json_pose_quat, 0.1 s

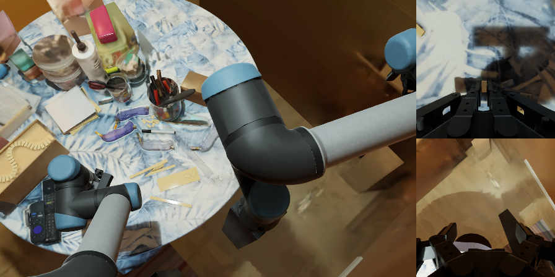R -15 -667 338, 0 0 -100, -79 61 0, 85. L 405 159 22, 0 0 -100, -52 85 0, 8. Camera -21 18 1106, 29 -24 -93, -64 -77 0
{"right": {"position": [-0.015, -0.667, 0.338], "rotation": [0.001, 0.440, -0.898, 0.000], "gripper": 0.085}, "left": {"position": [0.405, 0.159, 0.022], "rotation": [0.000, 0.272, -0.962, 0.001], "gripper": 0.008}}

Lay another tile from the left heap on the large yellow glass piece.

{"left": {"position": [0.405, 0.159, 0.034], "gripper": 0.000}}
